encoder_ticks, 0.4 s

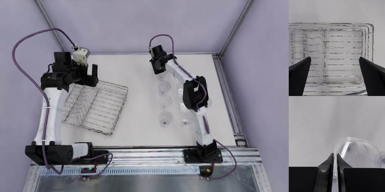R joints 25 134 119 -40 5 3, 519 -77 92, 56 17 -81, 34 -94 4, 6. L joints 1 72 86 -56 12 12, 318 278 303, 72 -20 -67, -28 -96 -1, 89. Camera -177 5 960, 51 0 -86, -1 -100 -1
2328,3573,3403,1589,2104,2078,6,2055,2871,3022,1406,2189,2184,89

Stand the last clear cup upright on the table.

2326,3574,3426,1565,2118,2074,0,2066,2870,3036,1395,2185,2181,89
